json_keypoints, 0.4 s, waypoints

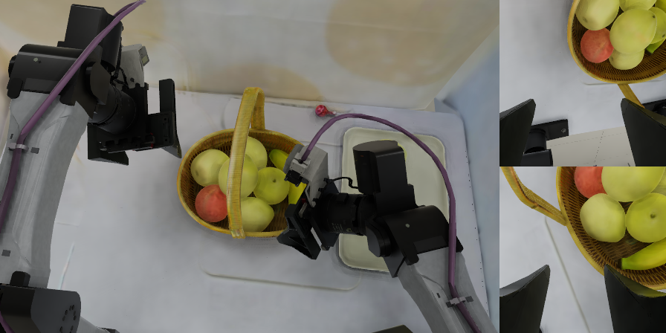R 209 -75 160, 26 75 -61, 84 -48 -23, 55. L 306 146 228, 23 -26 -94, 2 -96 27, 87. Camera 3 4 864, 40 -2 -92, -1 -100 2
{"right": {"points": [177.9, -165.2, 232.9, 177.5, -57.0, 168.9, 240.8, -93.1, 151.4]}, "left": {"points": [278.2, 177.1, 340.6, 306.7, 94.9, 242.2, 304.7, 198.0, 213.7]}}

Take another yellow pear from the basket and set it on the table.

{"right": {"points": [177.8, -165.0, 233.0, 177.1, -56.6, 169.3, 240.7, -92.6, 151.6]}, "left": {"points": [316.8, 106.4, 266.5, 327.5, 5.2, 183.5, 319.3, 100.3, 135.3]}}
